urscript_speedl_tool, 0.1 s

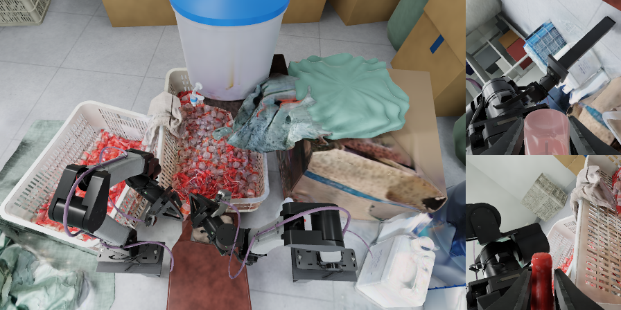R -100 781 306, -58 -2 81, 49 79 37, 16. L -143 828 263, 77 39 -51, 7 74 67, 29. Camera 1324, 2 86 50, 100 -2 0

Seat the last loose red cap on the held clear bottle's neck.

speedl(in_tool([0.003, -0.007, -0.006, 0.01, -0.09, -0.03]), a=5) # right
rq_move(136) # right
speedl(in_tool([-0.013, -0.002, 0.000, 0.02, -0.08, 0.00]), a=5) # left
rq_move(255) # left
